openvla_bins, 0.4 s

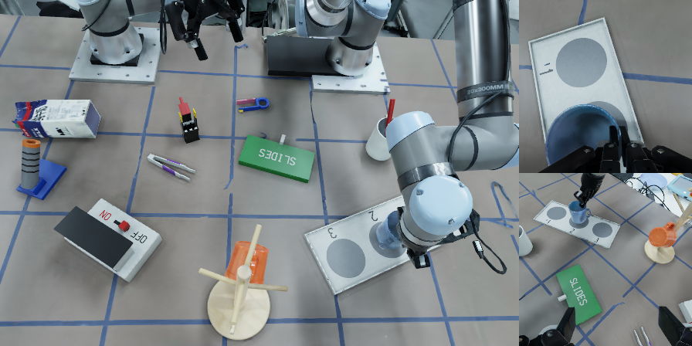R -70 -230 636, 34 82 47, -68 56 -49, 88. L 326 154 746, 23 37 90, 13 91 -40, 6. Camera 772, 8 -51 -86

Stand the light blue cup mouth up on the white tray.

128 128 128 128 128 128 255 128 130 131 128 128 128 1
